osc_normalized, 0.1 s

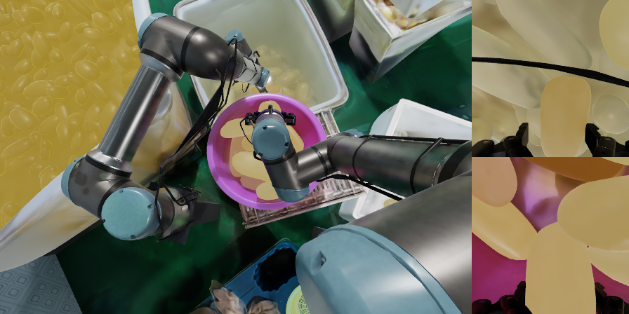R 369 55 679, 51 9 -85, -17 99 0, 74. L 649 124 293, -23 -49 -84, 89 24 -39, 69. Camera 81 12 1414, 17 16 -97, 22 -97 -12

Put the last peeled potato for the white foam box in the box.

[-0.006, -0.003, 0.003, 0.000, 0.000, 0.000, 0.25, 0.007, 0.001, -0.003, 0.000, -0.010, 0.001, -0.60]
